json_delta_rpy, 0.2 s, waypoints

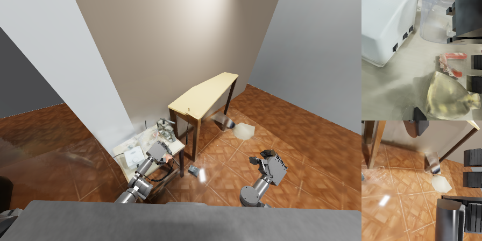R 427 -438 138, 71 20 -68, -20 98 8, 64, tips -59 -56 143, -76 -128 142, -53 -148 141, -5 -90 64. L 502 209 37, 5 35 -94, 100 0 5, 75, tips -59 71 137, -72 152 129, -53 183 130, -11 105 32. Base. Camera 58 -1 807, 73 5 -68, 3 -100 -3

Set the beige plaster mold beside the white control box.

{"right": {"position": {"x": 0.0, "y": -0.3, "z": 0.3}, "grip": 0.54, "thumb": {"thumb_x": 0.0, "thumb_y": -1.0, "thumb_z": -0.5}, "index": {"index_x": 0.1, "index_y": 0.1, "index_z": -0.1}, "middle": {"middle_x": 0.1, "middle_y": 0.1, "middle_z": 0.0}}, "left": {"position": {"x": 0.5, "y": 2.4, "z": -8.5}, "rotation": {"roll": -0.3, "pitch": 0.1, "yaw": 0.2}, "thumb": {"thumb_x": 0.5, "thumb_y": 0.4, "thumb_z": -0.4}, "index": {"index_x": 0.7, "index_y": -1.5, "index_z": -0.3}, "middle": {"middle_x": 0.9, "middle_y": -1.8, "middle_z": 0.1}, "ring": {"ring_x": 0.0, "ring_y": 0.0, "ring_z": -0.1}}}
